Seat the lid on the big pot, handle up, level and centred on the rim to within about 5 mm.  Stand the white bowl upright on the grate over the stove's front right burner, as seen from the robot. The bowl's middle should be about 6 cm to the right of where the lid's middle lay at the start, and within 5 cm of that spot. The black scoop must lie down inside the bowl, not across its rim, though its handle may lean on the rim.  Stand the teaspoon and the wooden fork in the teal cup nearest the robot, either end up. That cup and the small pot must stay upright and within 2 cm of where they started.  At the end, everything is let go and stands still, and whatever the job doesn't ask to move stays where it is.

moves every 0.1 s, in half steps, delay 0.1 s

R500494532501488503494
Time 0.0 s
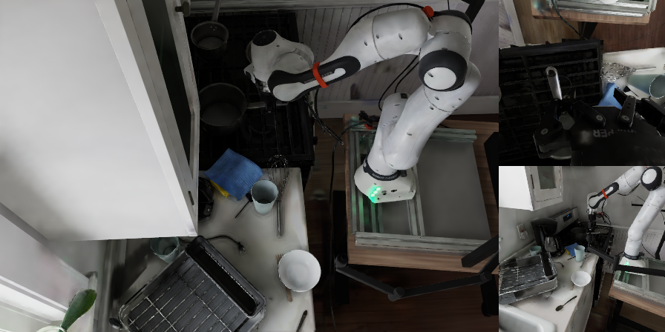C562 R520812460510599490492491401088e617698432

R499488564502478505494
R497480617503462508486
R497472658505450510491
R495480685505448508486
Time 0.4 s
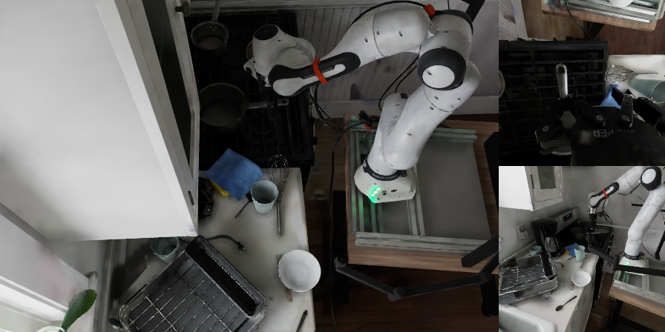C562 R520810468509599491504491401076e617698433

R493490693505450508494
R491508694506456507489
R491520694507460505495
R489530693507464503491
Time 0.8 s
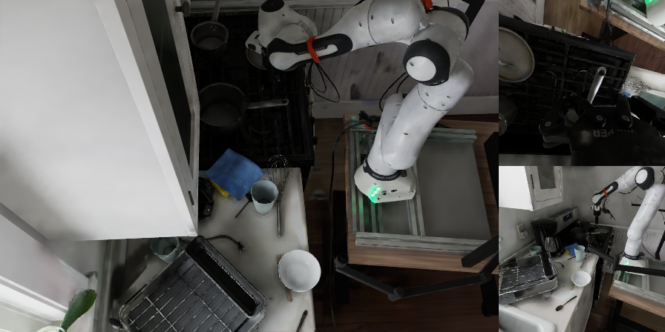C562 R521808495505600494528493404063e611698437

R488536691506466502500
R484540689504470501492
R483544691503472503495
R483546693503474503493
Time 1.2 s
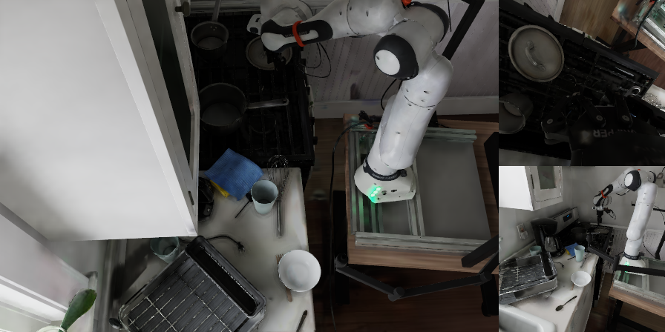C562 R522813521503600497543496410054e597701444

R485548694503474503500
R485548694503474503493
R483548693503474503500
R481550664503478503494
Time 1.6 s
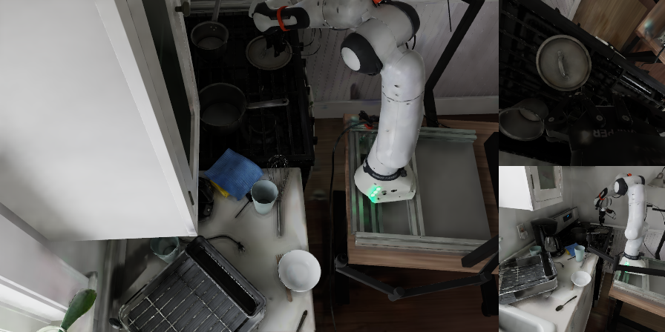C562 R522819547501600499553499415046e582709454

R479552636501480503500
R480538584497486501500
R479520548497492501500
R481502522497494501500
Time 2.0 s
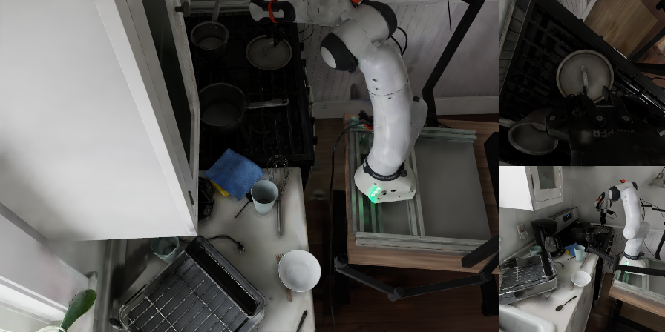C562 R522827566501600501560500420042e573719464

R481492510497496503500
R485488505496498505500
R490492505496498505500
R494496504
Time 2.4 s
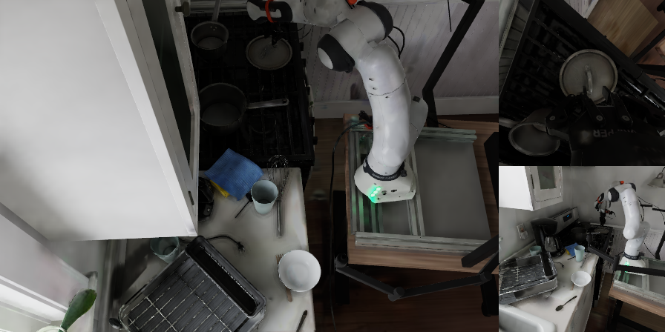C562 R520827567501600501561500421042e571721466

R499500504
hold
hold
hold
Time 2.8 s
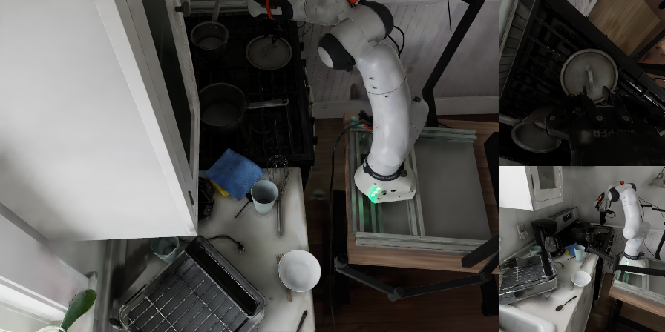C562 R520827568500600500561500421042e572721466

hold
hold
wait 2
R502522501501494498500
R501546503501488498500
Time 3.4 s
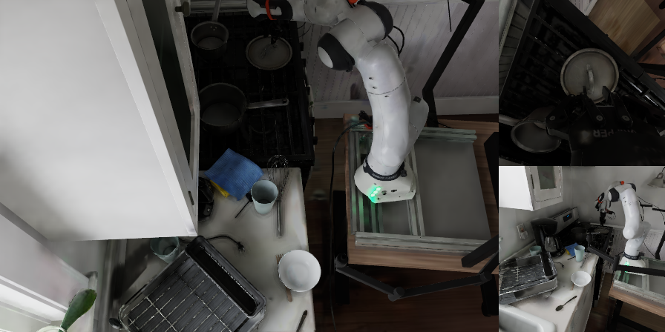C562 R520827567500600500562500421042e572721467

R500566504500484500500
R499580508502482501500
R500560511502486501500
R501536509504492501500
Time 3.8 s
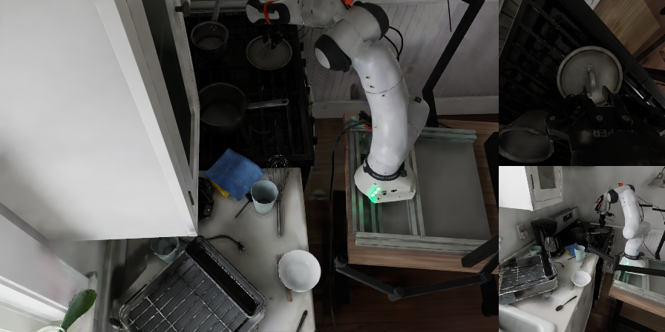C562 R520835567501600498567498426042e570724469

R499512508504496501460
R497498507506498502460
R495496507505498504461
R498496506503498503470
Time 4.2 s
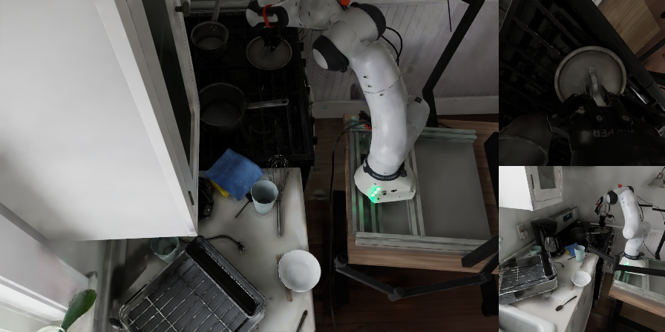C562 R520839568501600499569498428026e569726470

R499498502501500503479
R501498498502500501488
R501498498502500501489
R501498498502500501489
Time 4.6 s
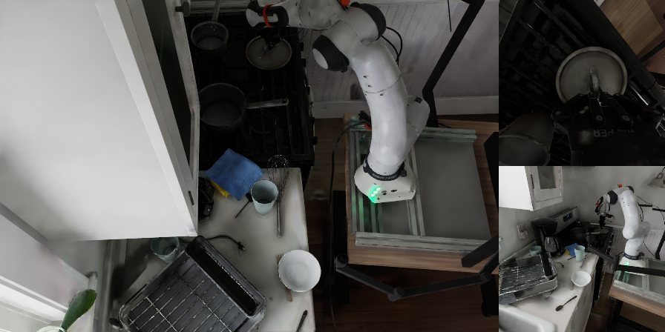C562 R520839569501600500569499428012e569726470

R501498496
R504500495
R504498495
R504500495
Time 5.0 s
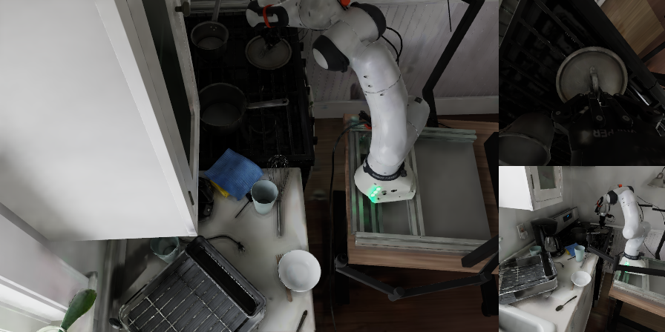C562 R520839569500600500569500428012e569726470

R504500495
R502500494
hold
hold
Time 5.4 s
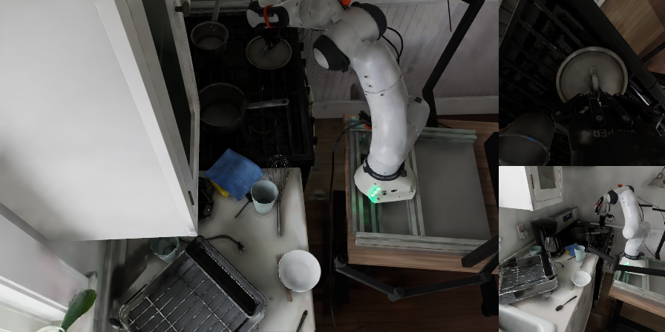C562 R520839568500600500569500428012e569725470

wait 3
R501472498
R499446497
R484416470499506497490
R469396443500512496490
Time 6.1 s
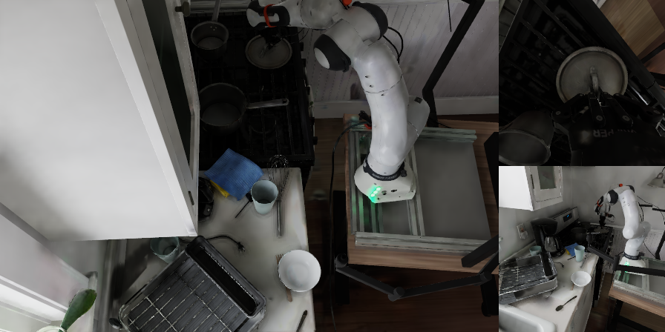C562 R519835568500600501570501428012e570723467

R451390410500520494490
R442394385503526493490
R440400373503528493490
R445406371503530493490
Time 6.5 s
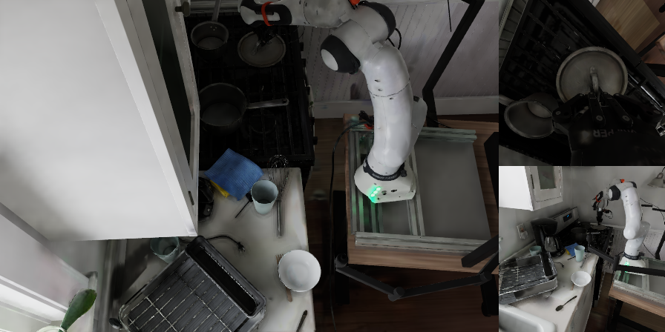C562 R510821556501600502565500424012e573717460

R449410373504530491490
R451412378504532491490
R448420379504532491490
R447426378504534491490
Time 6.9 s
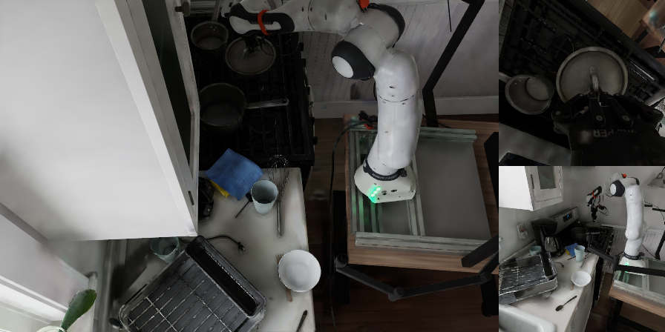C562 R499808535504600503555500416012e576710450

R442440374504536491490
R438452373505536491490
R432474371505536491490
R432494372505536491490
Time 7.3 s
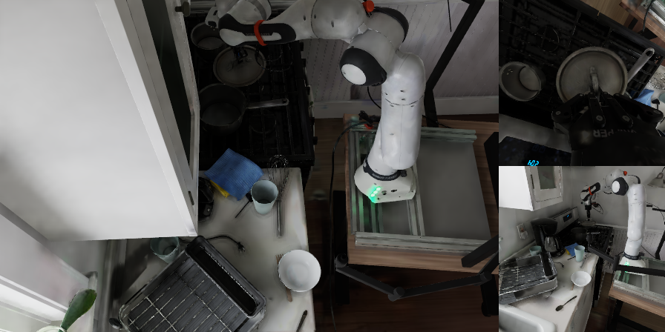C562 R487800511508600503540499408012e578707443

R432518377504536491490
R433536381504536489490
R441542404504534489490
R447544421504530491490
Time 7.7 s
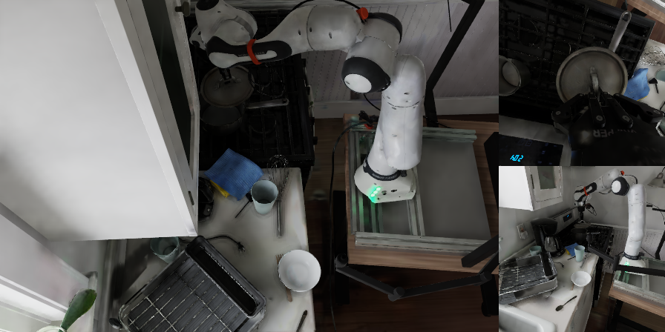C562 R479802492510599502528499404012e576707438

R462528459505522493490
R472512489503516497490
R479500511503512499490
R483494517503510499490
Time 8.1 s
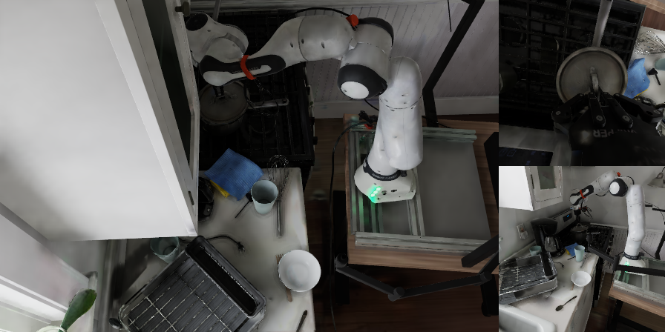C562 R475808482514599502521499402012e573709436

R483494517503508499490
R483496517503508499490
R486498514501506498490
R490500509
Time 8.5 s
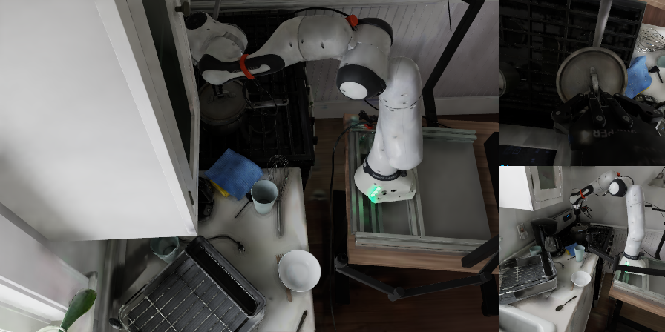C562 R474807484513599503518500402012e572710436

R494500504
R496500499
hold
hold
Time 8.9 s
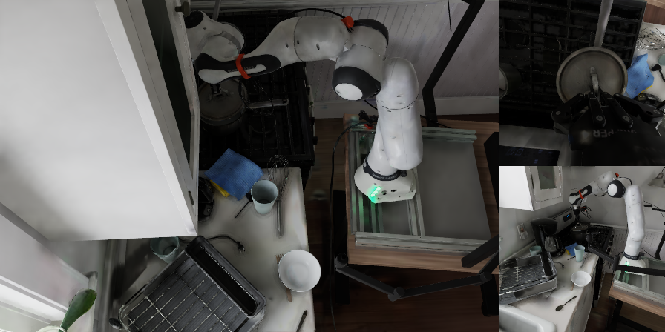C562 R473807485514599503517500401012e570711437

R503498497
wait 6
R503510499
R503520499
R501528498
R498532499
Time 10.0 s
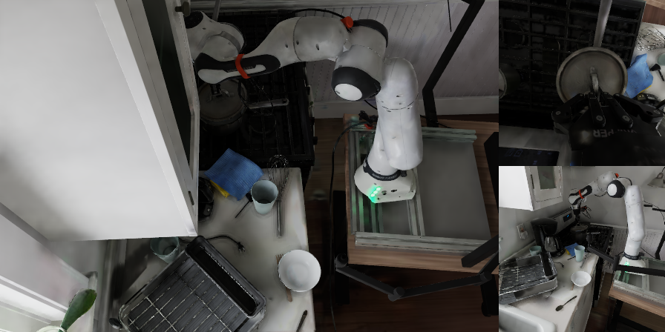C562 R473808484515599502517499401012e569711437

R489530500
R480526501
R474520501
R470516499
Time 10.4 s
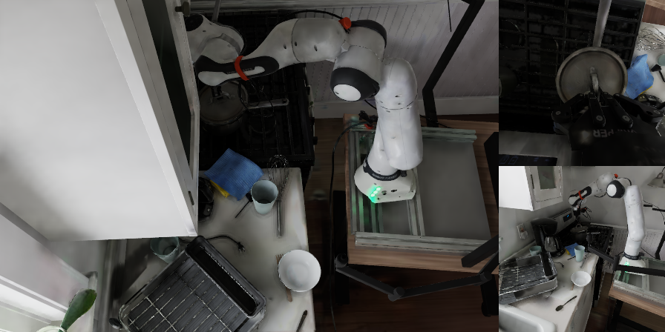C562 R473811484516599501516499401012e569712437

R472518500
R474522501
R483530504
R492536505
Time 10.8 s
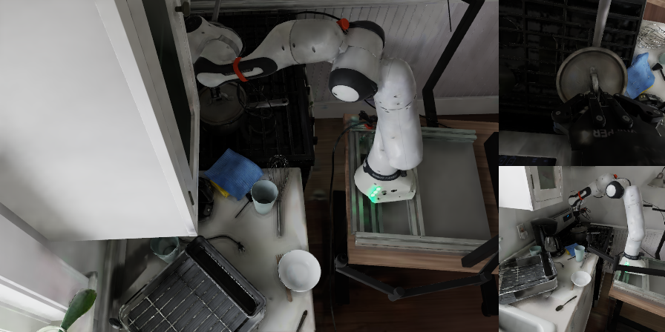C562 R472812484515599501516499401012e568712437

R494536504
R497534503
R495530502
R495530502
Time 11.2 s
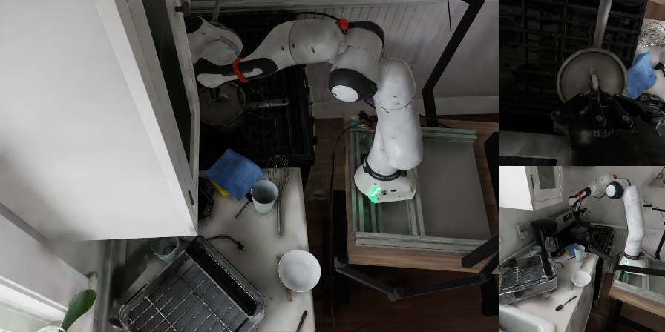C562 R472813484515599501516499401012e568712437

R493528502
R493528502
R493526502
R492522499
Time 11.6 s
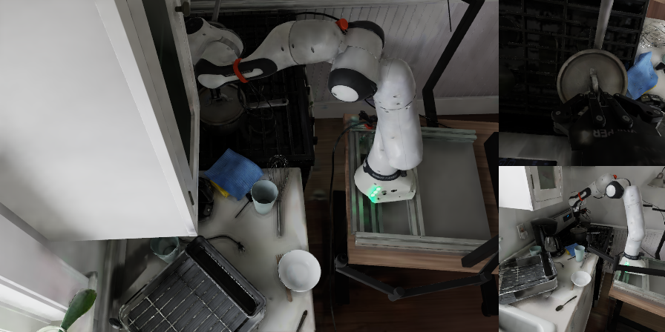C562 R472814485514599502516499401012e567712437

R493514497
R494506498
R494506498
R494506498
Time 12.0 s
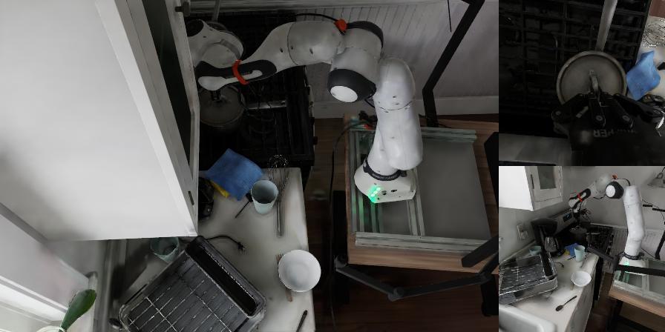C562 R472815484514599502516499401012e567713437

R494506498
R494506498
R494506498
R494506498
R494506498
R494506498
R494506498
R496502499
R500498500
R500498500502498501523
R500498500502498501523
R500498500502498501522
R504494501500500500514
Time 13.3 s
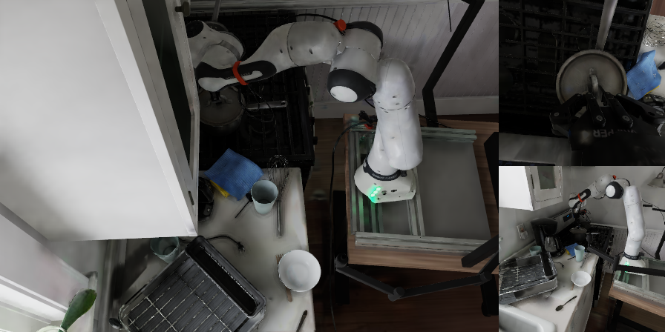C562 R471816484514599502517500401025e567713437

R507486505500500500505
R506484507
R507484505
R505484504
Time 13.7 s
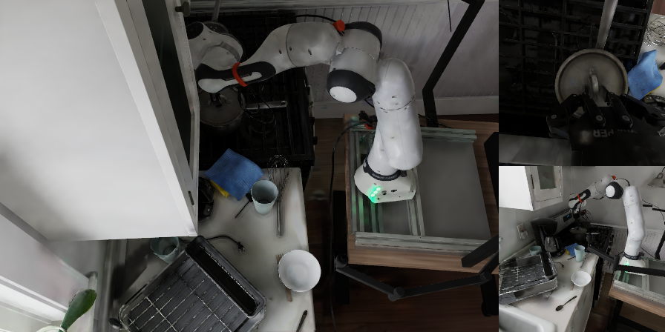C562 R471817484514599502517500401034e567713437

R506486502
R506490500
R507496498
R507500498
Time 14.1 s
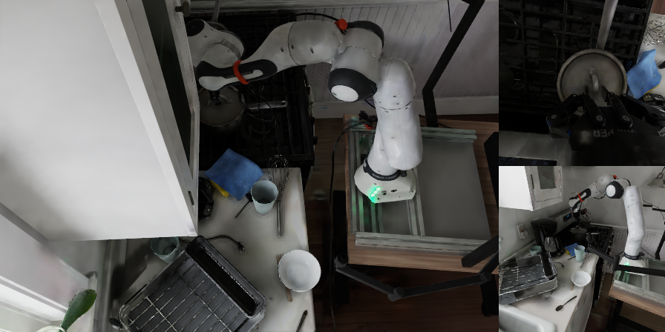C562 R471815485513599502516500401034e568712437

R512476502
R514448508
R537426499505488498500
R557412490508474495500
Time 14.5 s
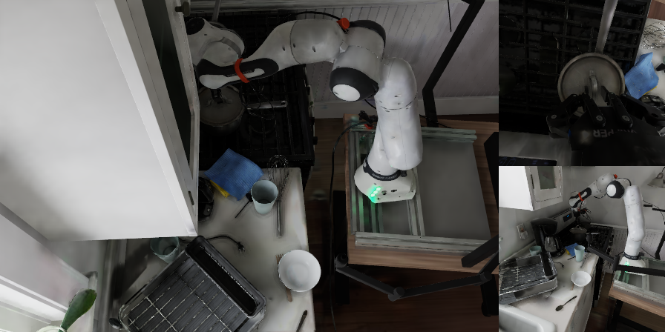C562 R473812485514599503518500402034e570711437

R591442460516452491500
R618478430521436489500
R625518394524428488500
R619542370521426491500
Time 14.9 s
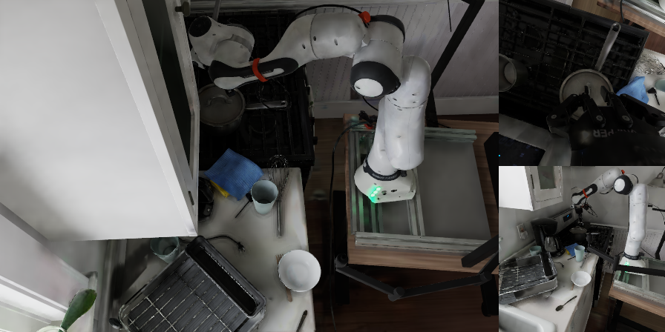C562 R485802483519597516540508409034e581705434

R592554351517436496500
R569558345511448498500
R541556340508462501495
R521554343507472503495
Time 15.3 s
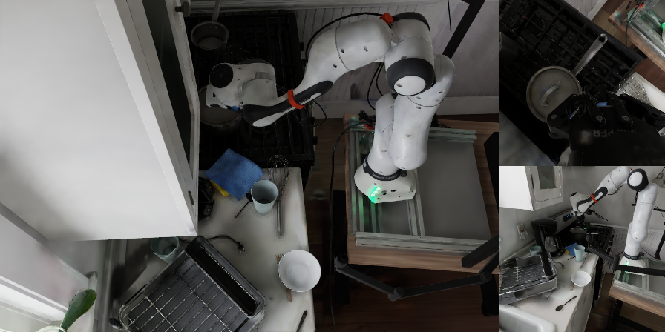C562 R498809461518593531568511428034e596700431

R499554343507482505495
R486554344505488504500
R474554346503494503500
R466558345503498503500
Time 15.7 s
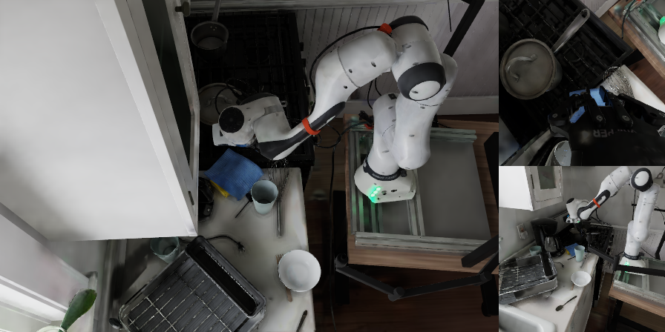C562 R501816437514592537577513438028e597699427

R459562342
R452564337499502502500
R449566334
R448568331497504501500
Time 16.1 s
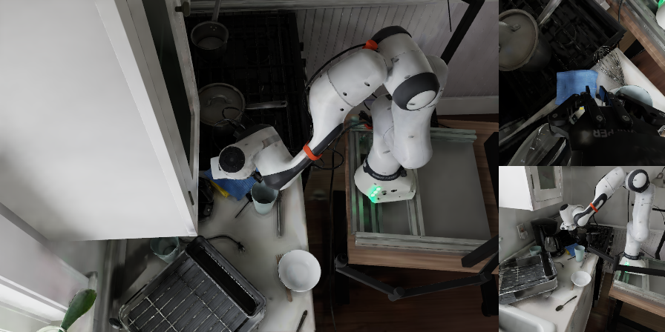C562 R498823414511591540579516441028e589702420

R453582351
R461596369498506499500
R474606423499506497500
R482610469496508499500
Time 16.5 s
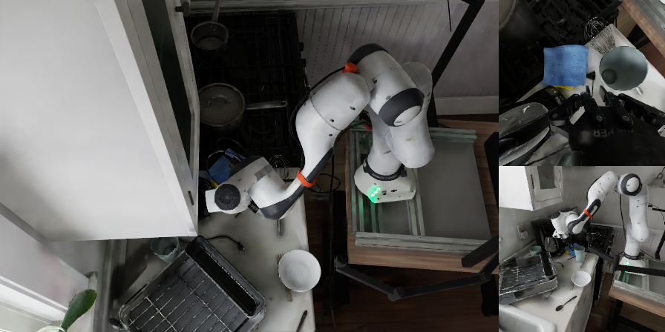C562 R494832394510591540581516443028e579707413

R484582492496508499500
R484550498497508501500
R483524495497506503500
R482510491496506505500
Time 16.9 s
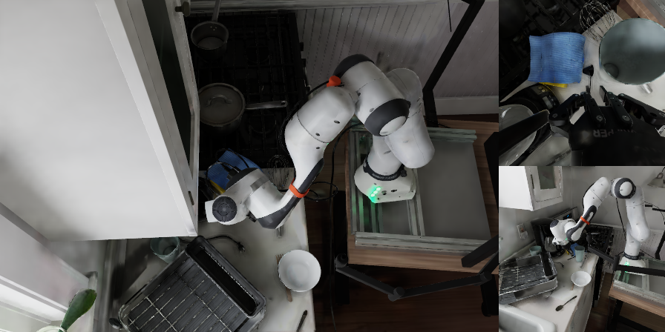C562 R494843393513591540581514443028e572711409

R483508489496506505500
R487508490496506505500
R490510492497506503500
R494510493
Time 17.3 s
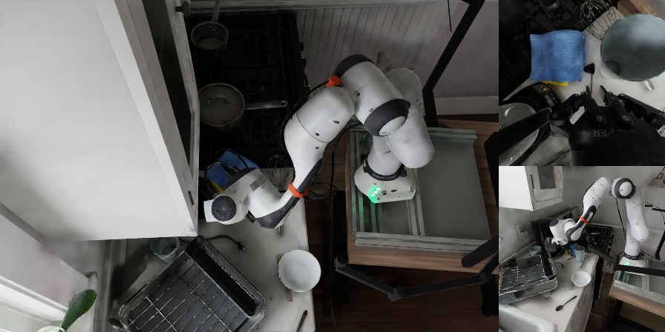C562 R493843392511591539580515442028e572711409

R498510495
R500508496
R499504497
hold
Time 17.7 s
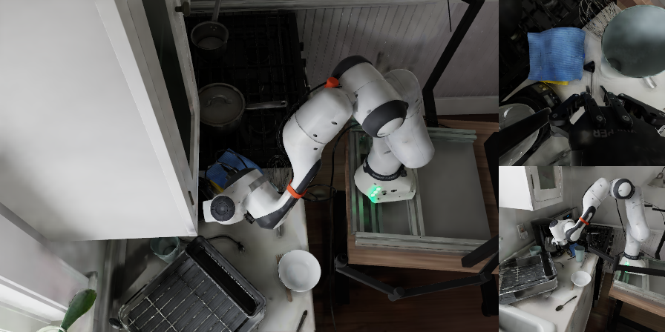C562 R492844392512592538579515440028e571712409

hold
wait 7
R507512509
R510528519
R513542527
